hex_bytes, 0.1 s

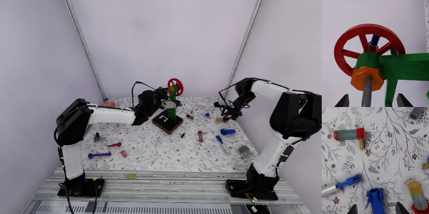R 384 512 519, -38 92 7, 19 0 98, 43. L 29 373 583, 54 -2 84, 0 100 3, 55. Camera 666, -1 64 77, 100 2 0

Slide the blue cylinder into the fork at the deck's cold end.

79281A8227F77917CB7FE7F58067AD8008008006A1
